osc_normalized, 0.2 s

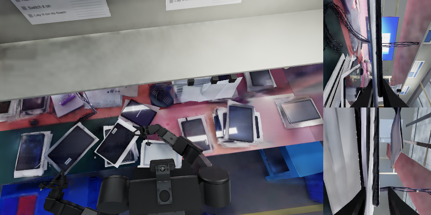R 344 186 84, -16 99 1, -2 -1 100, 30. L 129 589 200, 98 -22 -1, 1 1 100, 12. Camera 65 -3 1262, 37 -2 -93, -8 -100 -1

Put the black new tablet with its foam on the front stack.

[-0.001, 0.003, 0.007, 0.013, 0.002, -0.002, 0.37, 0.000, 0.000, 0.000, 0.000, 0.000, 0.000, 1.00]
